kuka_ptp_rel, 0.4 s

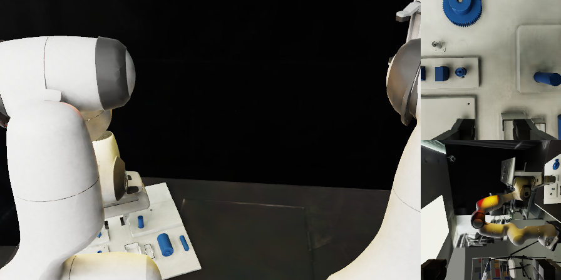R joints 7 6 -44 -95 67 32 17, 401 -310 615, -40 91 -10, 4 -10 -99, 78. L joints 8 10 2 -153 -5 163 38, 406 321 93, 0 -2 -100, 36 -93 2, 33. Camera -387 31 880, 84 3 -54, 4 -100 0

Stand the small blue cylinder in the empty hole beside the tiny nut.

L: PTP_REL {A1 -3.83, A2 7.05, A3 -0.74, A4 6.98, A5 0.26, A6 0.47, A7 -4.78}
L: GRIP(34.6)
